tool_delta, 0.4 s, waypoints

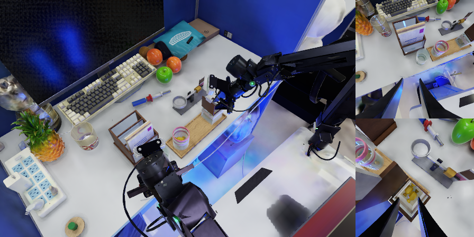R 143 670 525, -57 82 6, 10 0 100, 32. L -58 579 218, -26 77 58, 91 0 41, 31. Camera 766, 0 83 56, 100 0 0

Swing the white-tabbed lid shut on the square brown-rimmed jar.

R561496390499497501501 L488514533494518505501
